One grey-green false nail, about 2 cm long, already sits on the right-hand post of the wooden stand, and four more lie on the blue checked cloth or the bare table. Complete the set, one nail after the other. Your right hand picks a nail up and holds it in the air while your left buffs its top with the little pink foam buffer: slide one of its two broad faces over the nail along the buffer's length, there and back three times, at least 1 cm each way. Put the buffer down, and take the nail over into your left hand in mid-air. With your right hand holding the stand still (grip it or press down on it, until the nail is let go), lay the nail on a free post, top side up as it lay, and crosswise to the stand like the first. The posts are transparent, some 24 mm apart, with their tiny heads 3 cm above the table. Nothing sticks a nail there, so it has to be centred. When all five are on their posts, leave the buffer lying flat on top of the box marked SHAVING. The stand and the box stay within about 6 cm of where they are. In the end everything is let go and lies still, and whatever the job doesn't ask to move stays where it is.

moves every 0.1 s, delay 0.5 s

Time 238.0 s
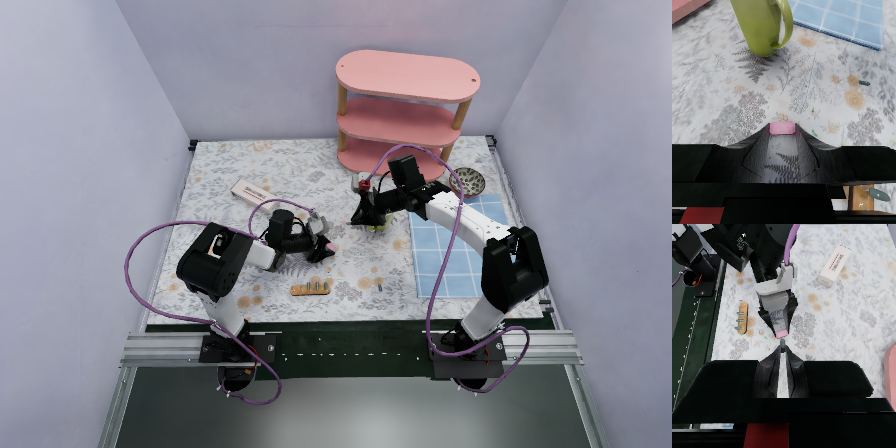C559 R507696368410544500501502600007 L495732368589537528532494405047

R501505499 L499488508507498500500
R501504499 L498480507506498500500
R501502500 L496465507506501500495
R501503500 L496450506506503500495
R500502500 L500435507507509500480
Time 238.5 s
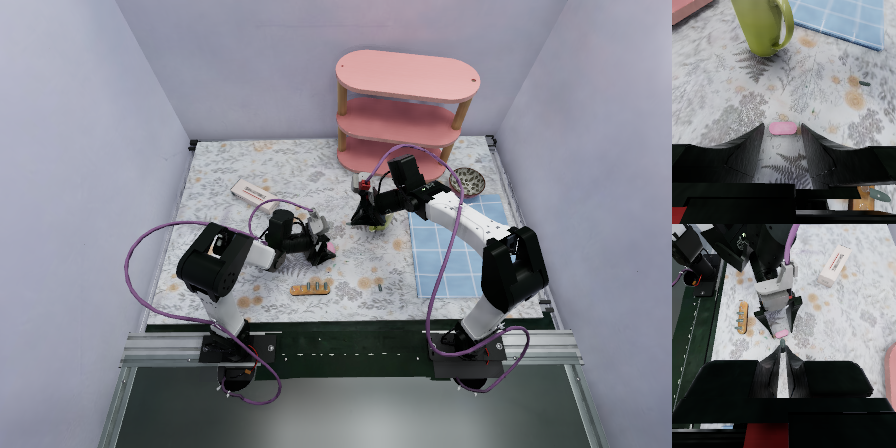C559 R507697368411545500501502600007 L495732368588537528533494406058

R500502500 L504428507507514499483
L509431501505518500474
L511437494502521500485
L513442488500521501490
